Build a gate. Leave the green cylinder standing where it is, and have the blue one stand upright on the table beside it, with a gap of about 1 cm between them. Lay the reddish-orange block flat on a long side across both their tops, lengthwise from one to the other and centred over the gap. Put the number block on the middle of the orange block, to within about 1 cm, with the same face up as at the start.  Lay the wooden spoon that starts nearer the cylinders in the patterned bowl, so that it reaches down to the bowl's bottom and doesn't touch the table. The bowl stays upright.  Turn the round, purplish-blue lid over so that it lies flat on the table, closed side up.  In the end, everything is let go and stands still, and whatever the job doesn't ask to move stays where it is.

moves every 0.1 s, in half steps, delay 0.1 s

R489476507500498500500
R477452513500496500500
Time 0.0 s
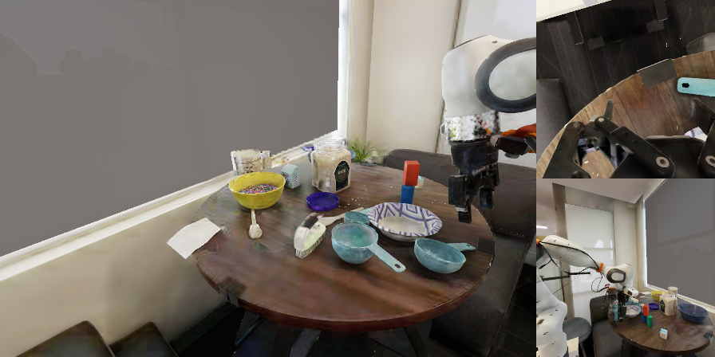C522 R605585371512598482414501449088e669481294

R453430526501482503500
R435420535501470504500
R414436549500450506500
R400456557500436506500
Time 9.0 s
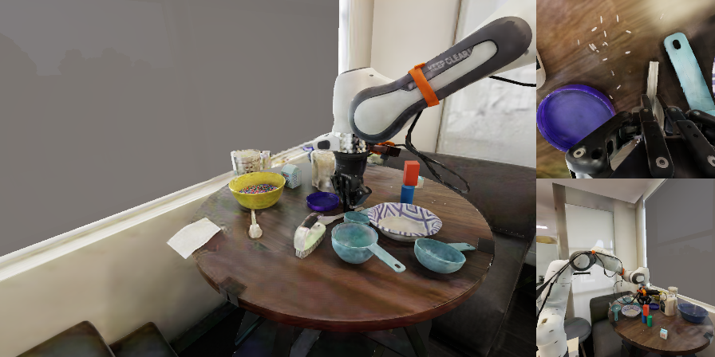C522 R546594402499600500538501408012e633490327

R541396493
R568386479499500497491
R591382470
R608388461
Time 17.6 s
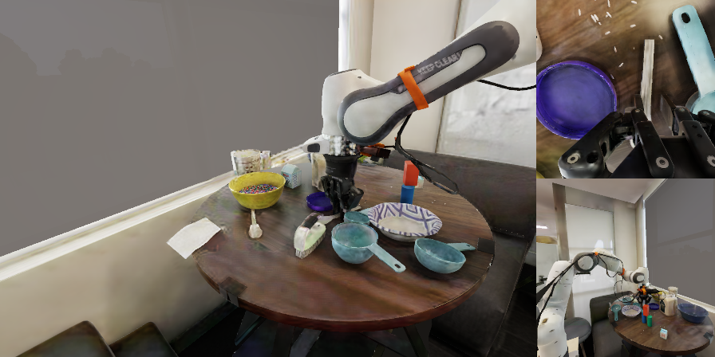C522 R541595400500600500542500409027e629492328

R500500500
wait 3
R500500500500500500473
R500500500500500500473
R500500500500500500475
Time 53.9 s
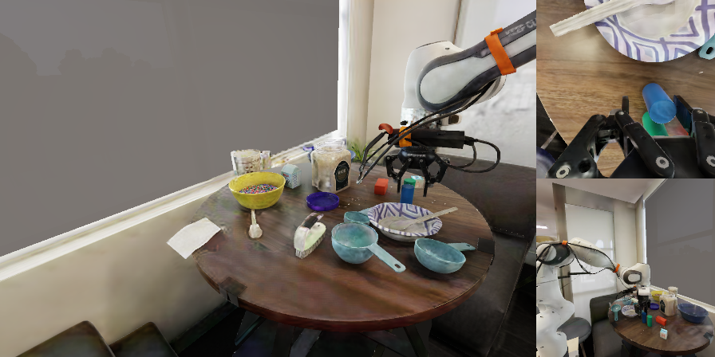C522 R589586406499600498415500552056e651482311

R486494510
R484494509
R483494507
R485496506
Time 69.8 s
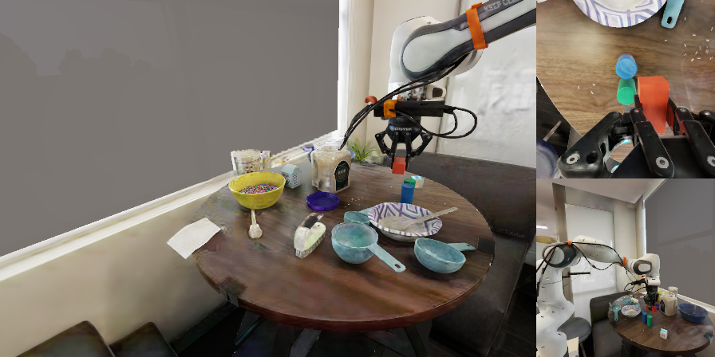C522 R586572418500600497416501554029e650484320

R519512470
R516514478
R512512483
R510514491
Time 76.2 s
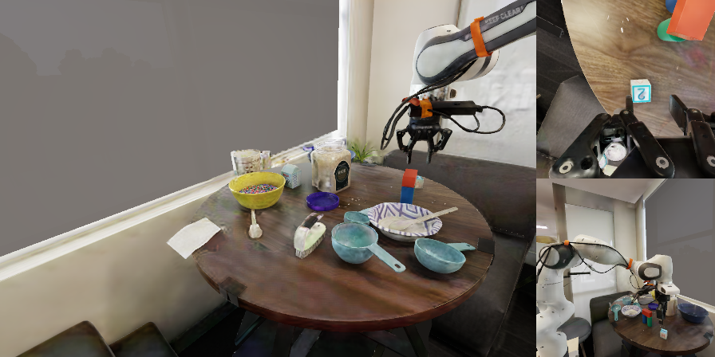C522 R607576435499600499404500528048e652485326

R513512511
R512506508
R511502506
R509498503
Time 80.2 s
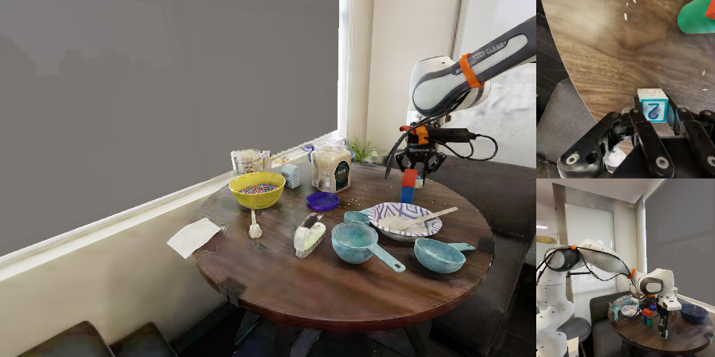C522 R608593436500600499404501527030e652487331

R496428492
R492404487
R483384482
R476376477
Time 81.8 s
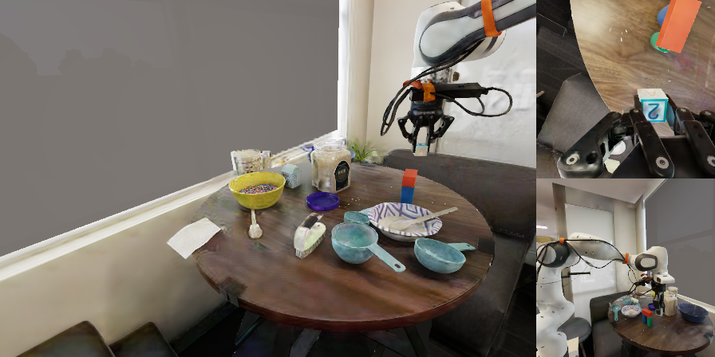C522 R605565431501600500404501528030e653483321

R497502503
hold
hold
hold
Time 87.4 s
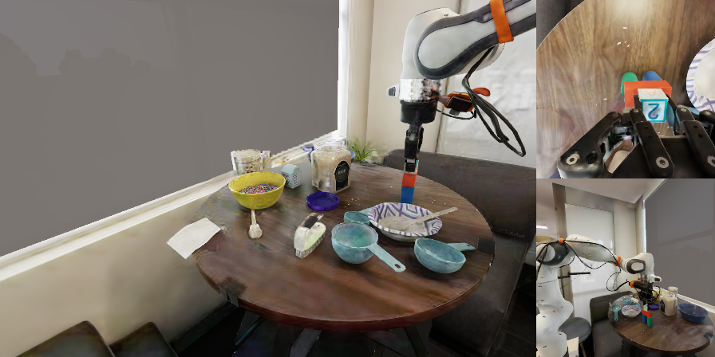C522 R590570412500600499445500416030e652482312

R499502502500500500524
R499500502500500500524
R499500502500500500524
R499500502500500500517
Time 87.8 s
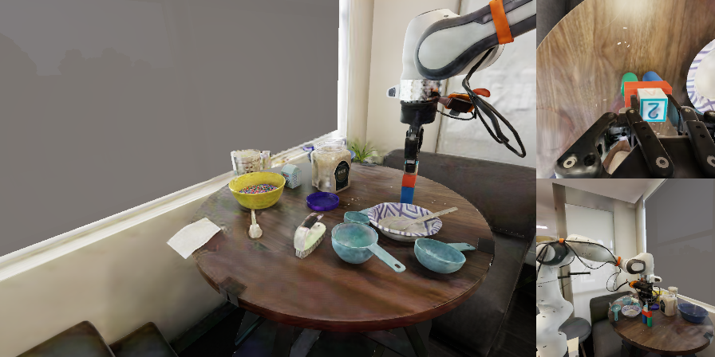C522 R590570412500600499445500416042e652482312

R499500502500500500507
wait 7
R499484502
R497466501
R494442500
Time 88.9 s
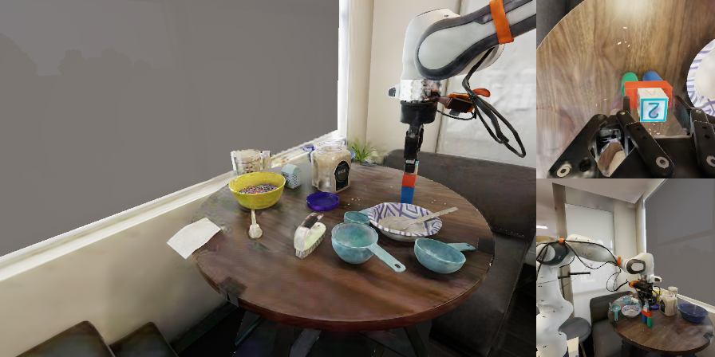C522 R590570412500600500445500416054e652482312

R491422497501500503500
R468430493503498510472
R447446488507498517472
R413484483514498526475
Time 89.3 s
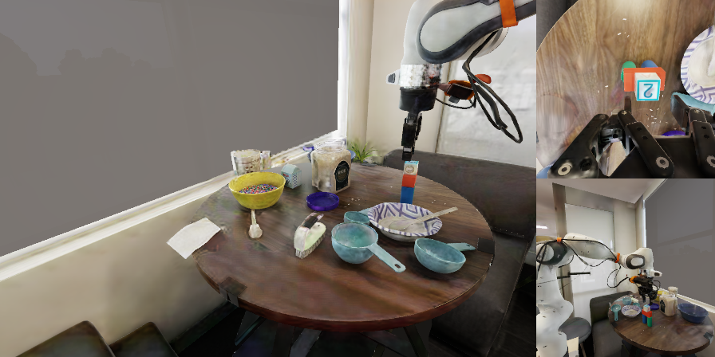C522 R587563413498600502445501416051e653481311

R387514485520498534484
R369540481524498540495
R365556475528498543500
R364560473529498544500
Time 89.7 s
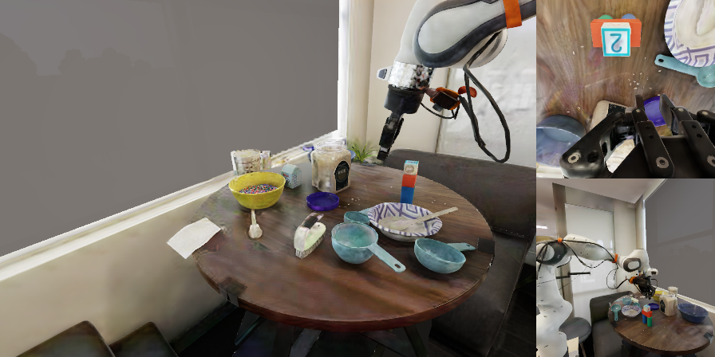C522 R567562413477596513447499415026e652481308

R365560473529498544500
R369562474528498541500
R371564481525498538500
R389570490519498530500
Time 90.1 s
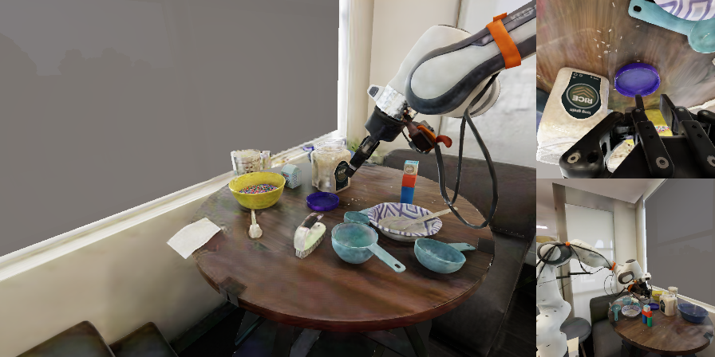C522 R546569409454584528447499415026e650482309

R406576497515498524500
R433570505508498513500
R453564507504498508500
R468540508
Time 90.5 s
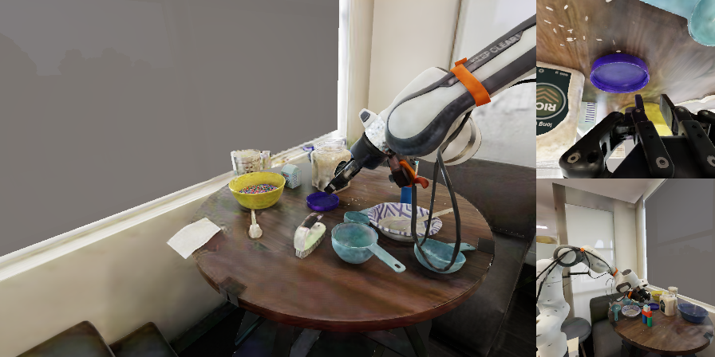C522 R534580408444576535447500415026e643484317

R473518506
R473502504
R476496502
R477496500
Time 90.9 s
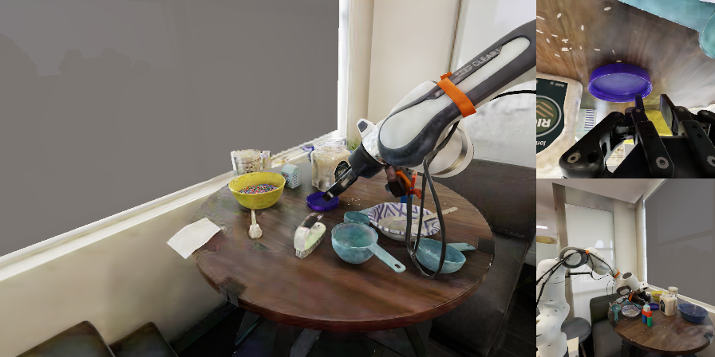C522 R533584409444575535447501415026e641485320

R481500500
R489504502
R495506502
R499504502
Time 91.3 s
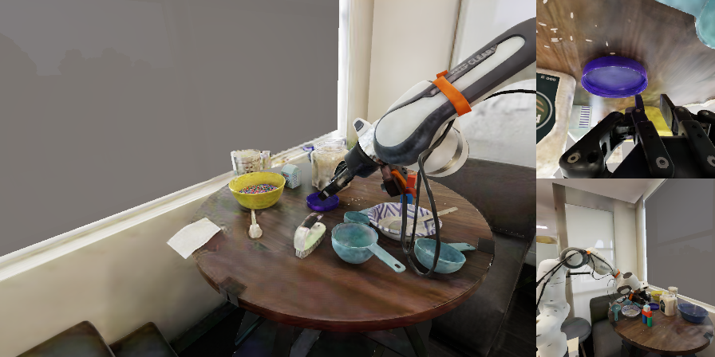C522 R530583409443574535448500415026e640486321

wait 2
R501498496
R501498496
R503498497
R503498497
R503498497
R503498497
R503498497
R503498497
R503498497
R503498497
R503498499
R503498499
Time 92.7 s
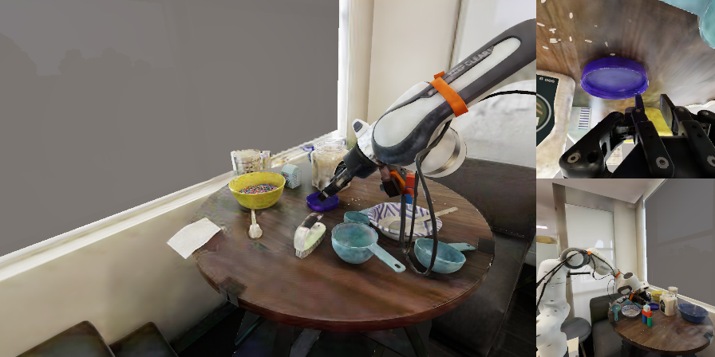C522 R530584409443575534448499414026e640486322

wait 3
R504502499
R504502499
R499506502500506500500
R492510504502512501500
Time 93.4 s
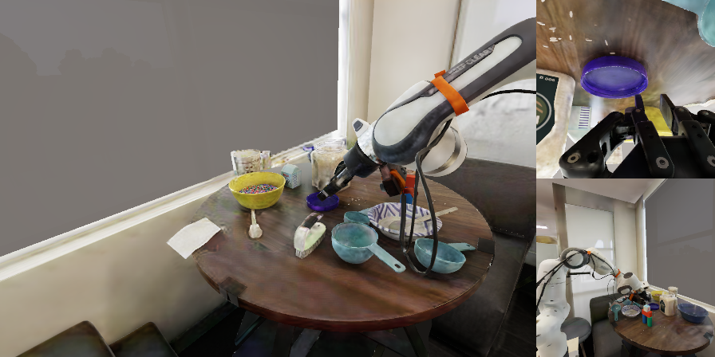C522 R530583409443575534448499415026e640486321

R485520506502520501500
R478528507503524503500
R472540507503520503500
R467548510502516505500
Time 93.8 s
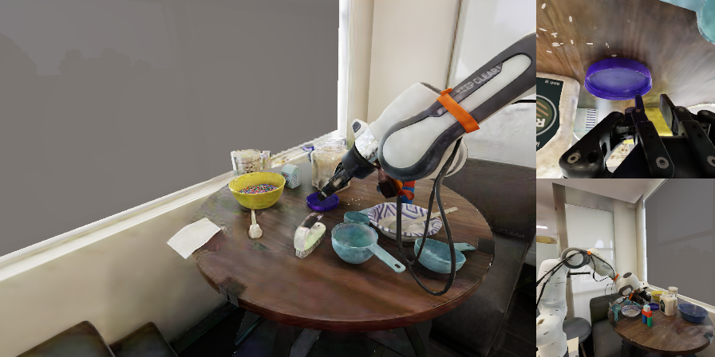C522 R530585410446575538442500419026e638486321

R468548512503510503500
R471544518505506504500
R471534518505504504500
R471526518505502504500
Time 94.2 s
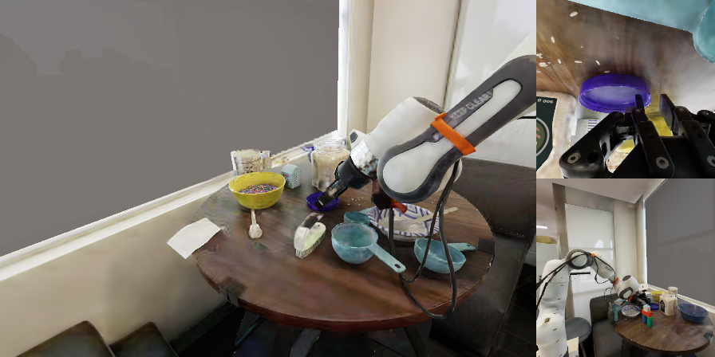C522 R529590410448575541438499422026e634488322

R471518516
R472512514
R475508512
R475506511
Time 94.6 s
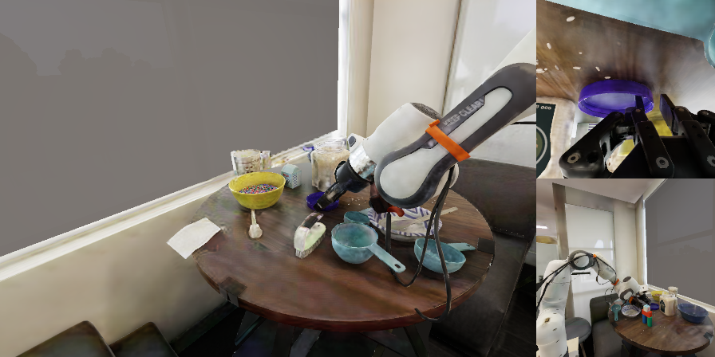C522 R528592411448575541437499422026e632489324

R476508509503500503474
R478508509503500503474
R480508508503500503476
R485508507501502503486
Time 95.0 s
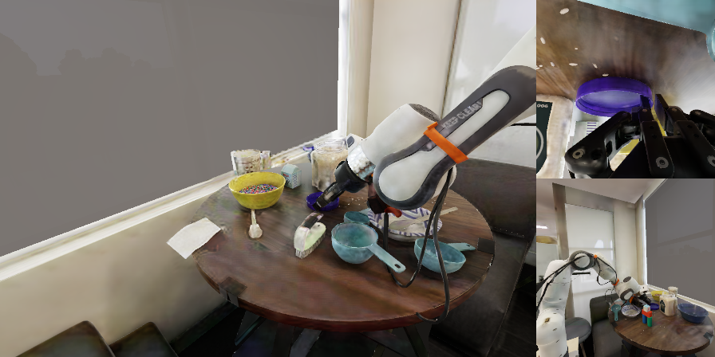C522 R526592412448574542437500422009e631490324

R490506503500500500495
R498506499
R501506496
R503506497
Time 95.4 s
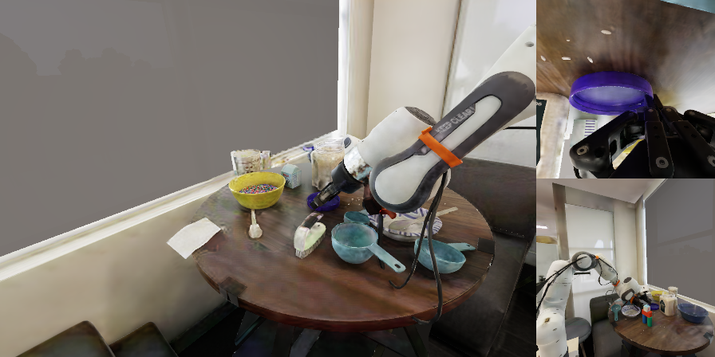C522 R525592413447573543437500422003e630491325

R504506495
R504506495
R504506495
R504506495
R504494493
R506484489
R506466481
R509450473
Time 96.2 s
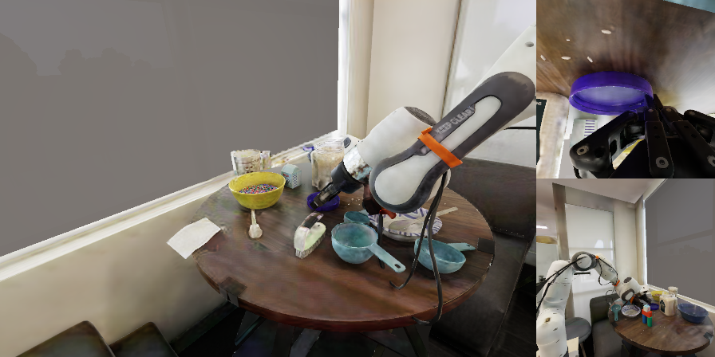C522 R525592413447573543437500422003e629491325

R511438468
R514430467
R517442474
R520458479
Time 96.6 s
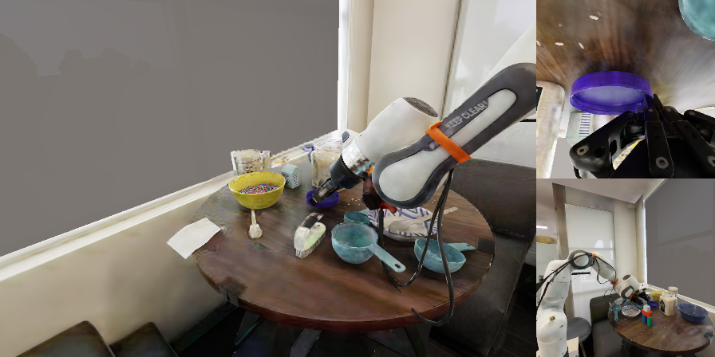C522 R523588410448574542437501422003e631489321

R520470486
R518478489
R517478489
R515478488
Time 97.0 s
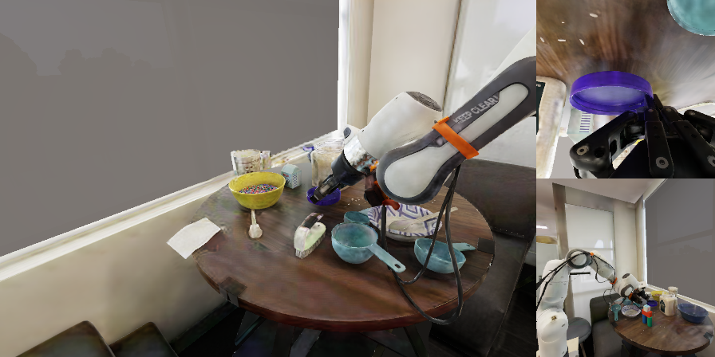C522 R524586409448574542437501422003e632488319

R512478489
R510484491
R506490494
R503498499
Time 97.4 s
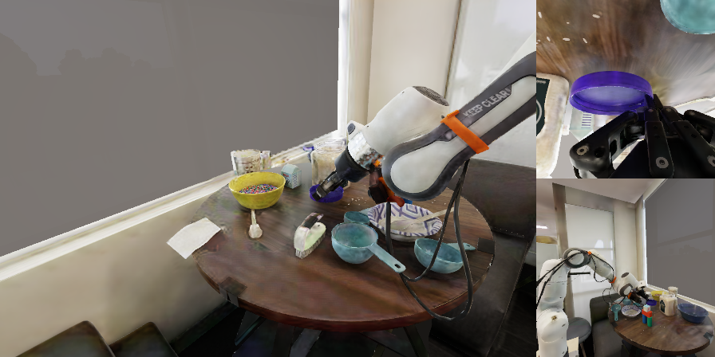C522 R526583408447574542437500422003e635487318

hold
R497504503
R496504505
R496502505
R496502505
R496502505
R496502505
R496502505
R496502505
R496502505
R496502505
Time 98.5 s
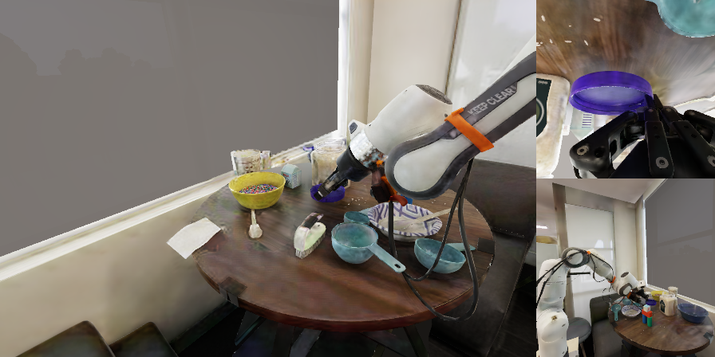C522 R527583407448574542437500422003e636486318

R496500505
R496498505
R496498505
R497498503
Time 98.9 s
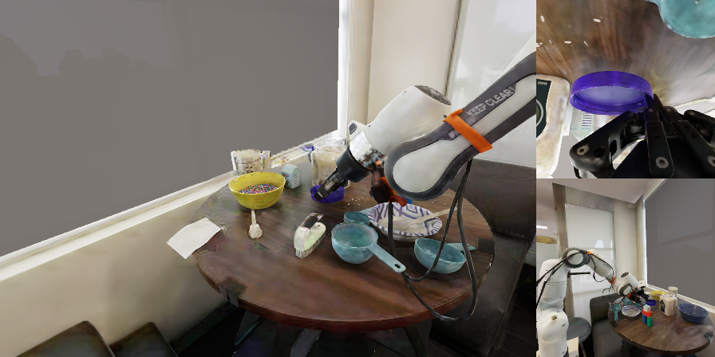C522 R526583408448574542437500422003e635486318

hold
hold
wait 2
R518484496492516506497
R536470493483530513497
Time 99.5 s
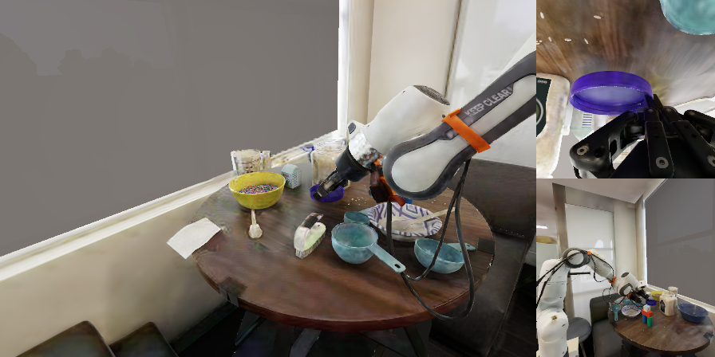C522 R526583408448574542437500423003e636486318

R563448490468550521497
R585432480455562527497
R604426487441568537497
R613426496432568544497
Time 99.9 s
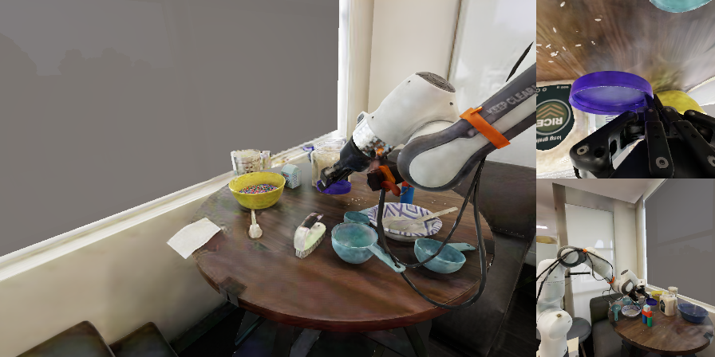C522 R532576411451574545421484441003e641485316

R611434510426562551497
R599444519421558558497
R588452526422552560497
R579454533424548563497
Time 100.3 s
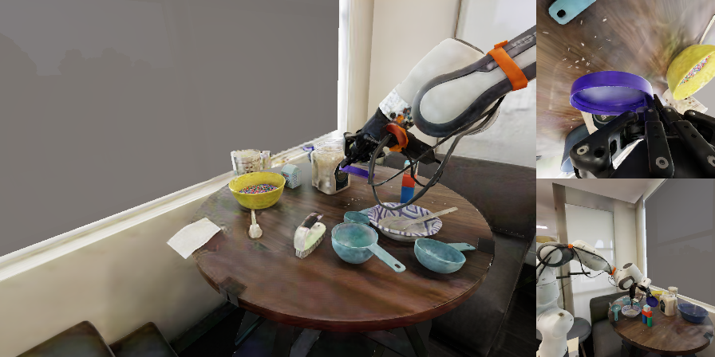C522 R548565419446575538416449483003e656482316

R571456541424546563497
R564456547424546563497
R558474554422546560497
R554490559421548560497
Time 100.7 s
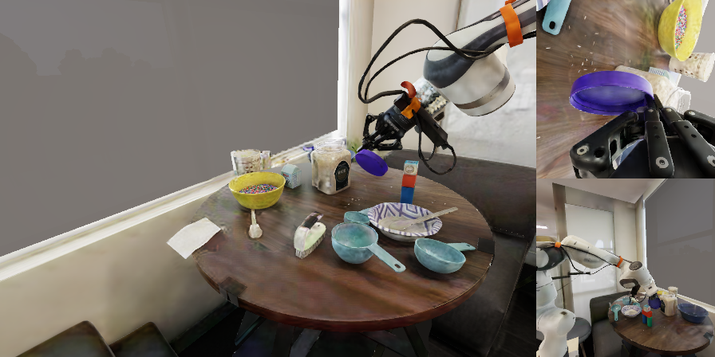C522 R562560429433569528437427527003e665483319

R550510565417548556497
R536514561428542545497
R525518557440534532497
R524520567442534527497e539530577
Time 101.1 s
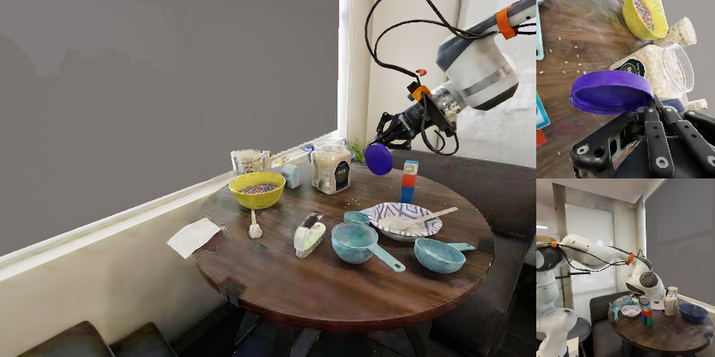C522 R572561438418555519470432568003e662484323

R530538580437536525497e610554618
R541566592425532534497e692586667
R558574609411532550497e758616704
R576574625404530565497e810648732
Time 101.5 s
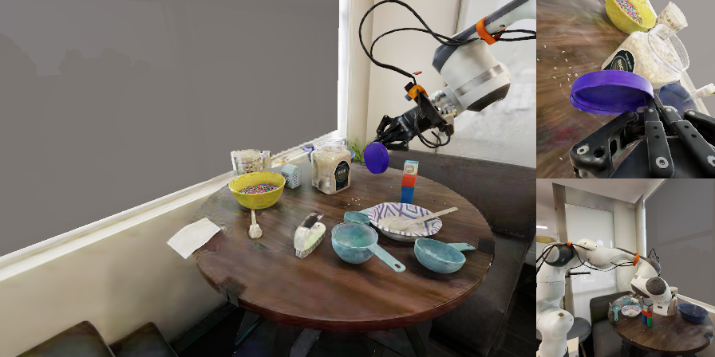C522 R573564444417553519481442579003e647485324

R587576642400528578497e846684749
R591578649399524586497e870714755
R591584656397522592497e884746755
R584580649403518592497e886756739
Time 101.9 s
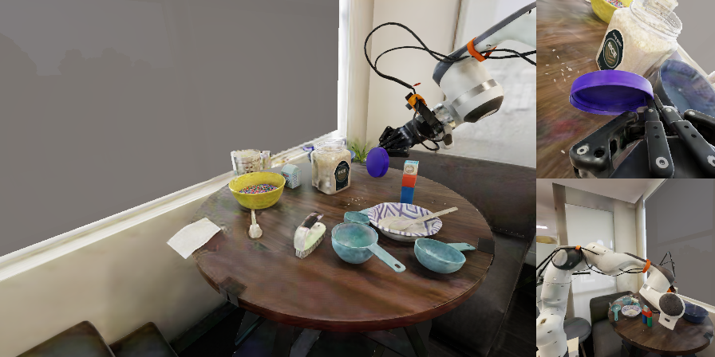C522 R578573452413547514492459591003e646490336

R579568641413518589497e885764716
R569546625427516583497e874750680
R564518609441514573496e855734642
R561512593459512558496e824714608
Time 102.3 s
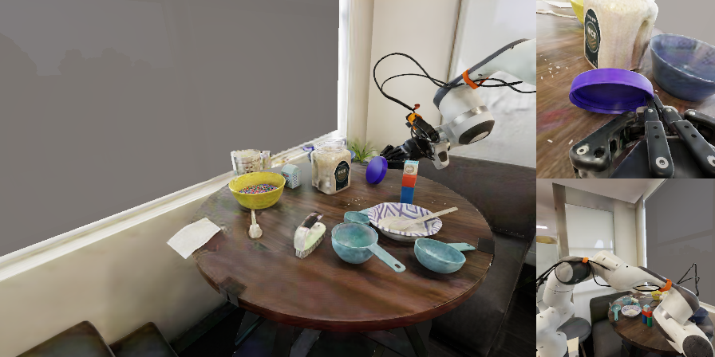C522 R582585460406534507502485599004e657501354

R556510584474512546496e785696582
R551500579485514537496e741672557
R547490573497516528495e693644536
R543482567501516522495e637610519
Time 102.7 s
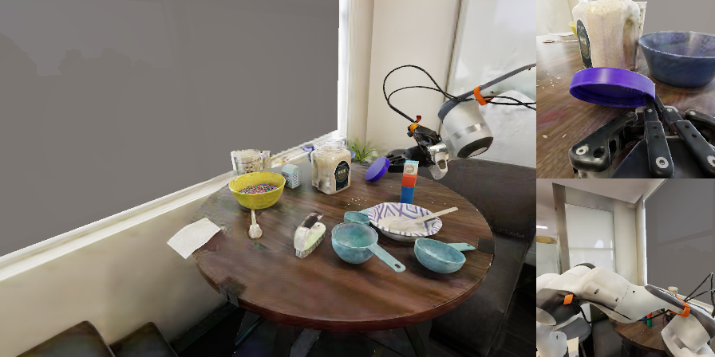C522 R585589464402521503503500600004e679514364

R529484550499512515496
R502498520495504509496
R476510502493500502496
R468512493492498497496
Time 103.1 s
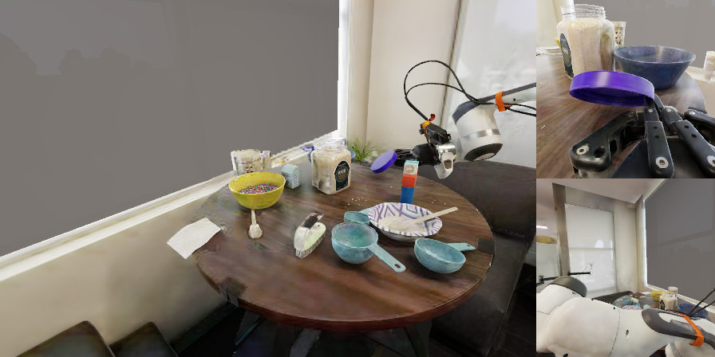C522 R593585472401510510510498599004e695526365

R473514491494498494496
R482514492494498494496
R491510495495498496496
R501506496
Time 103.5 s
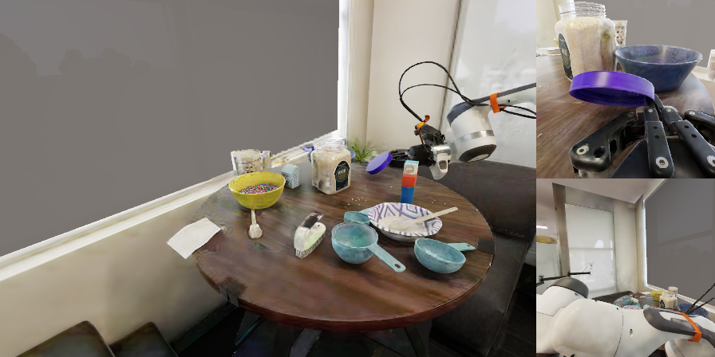C522 R589586472401511509509499600004e695527366

R507504498
R509504499
R509504499
R507502498
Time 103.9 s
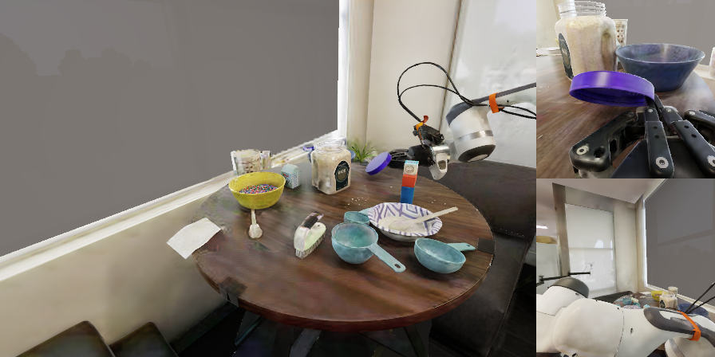C522 R589586472401512509509501600004e694527366

R505500498
hold
hold
R499498496
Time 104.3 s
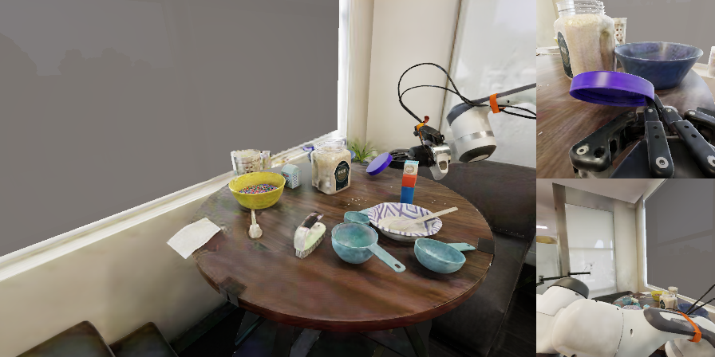C522 R589587472401512509509501600004e694527366

R499498496
R499498496
hold
hold
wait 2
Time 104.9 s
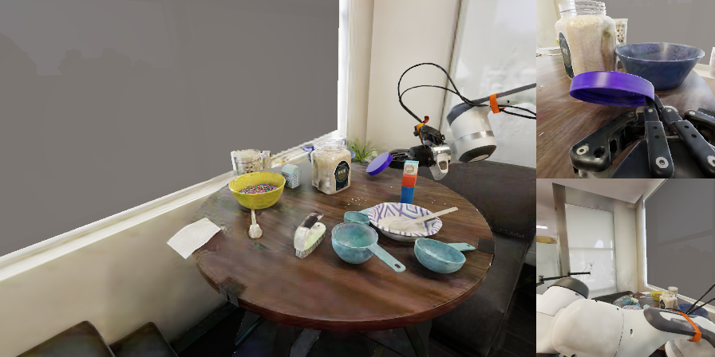C522 R589587471401512509509501600004e694527366

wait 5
R498502499499500496496
R498504499498500493496
R498506499498500487496
R498508499497500484496
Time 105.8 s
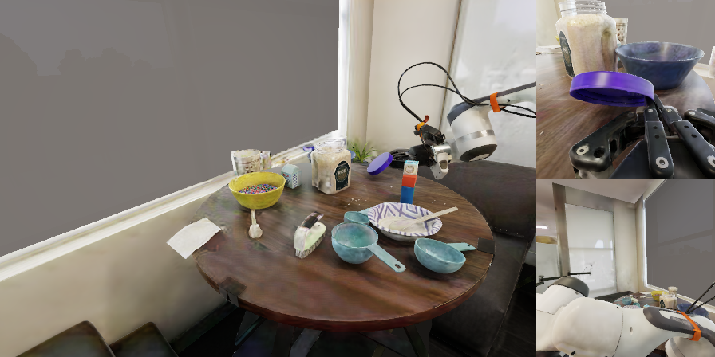C522 R590587471401513508508500600004e694526366

R496508499498502482496
R497508501498502482496
R497510501496504486496
R497512501497504490496
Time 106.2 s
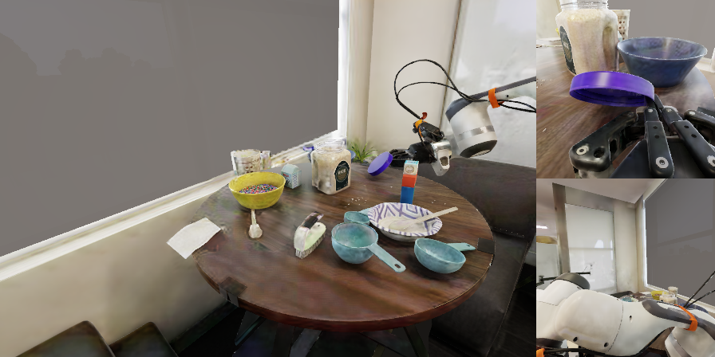C522 R590586471402519507507499600004e692523365

R497512501496504494518
R497514501496504494518
R497514501497504497517
R496510501497502497508
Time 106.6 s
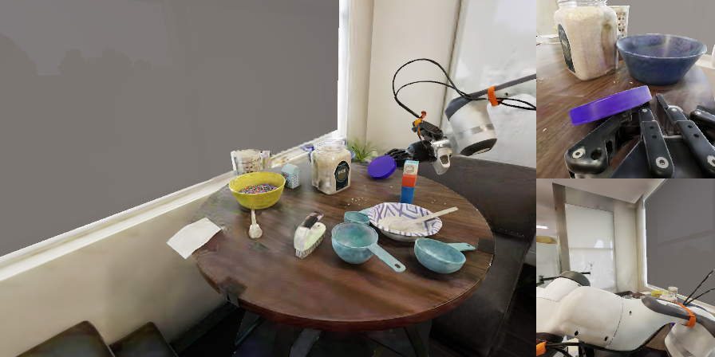C522 R590587471403522508508500600018e691522365

R496506499
hold
hold
hold
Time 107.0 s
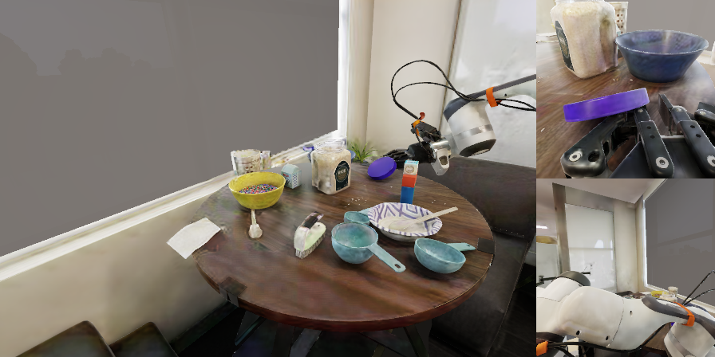C522 R589588471403523508509501600022e691522365

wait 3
R502502501501500492500
R502506501499500483500
R504510499497500472500
R503512499496500461500
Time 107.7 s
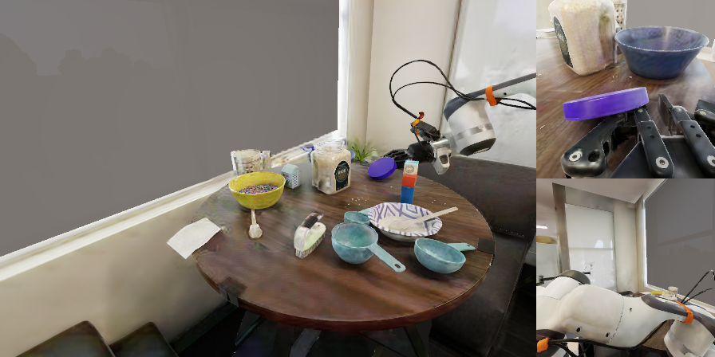C522 R590589471404527508509501600022e690520364

R505512498498500457500
R507510498498500457500
R514510496498500463500
R521510494497500472500
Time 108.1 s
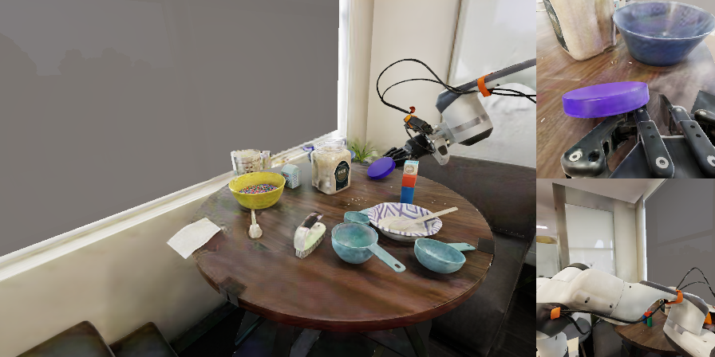C522 R591590472412546507509500600022e683514362

R527512494497500484500
R532512494499500491500
R533512490
R532510486
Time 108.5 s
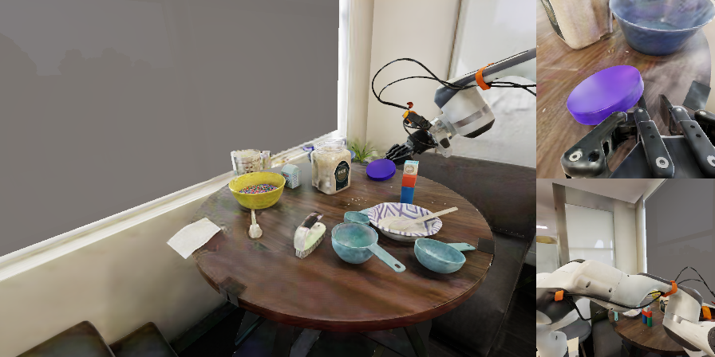C522 R595590472417555509510499599022e680510360

R536494483
R538480481496496499500
R541454478498494495500
R541434478497494490500
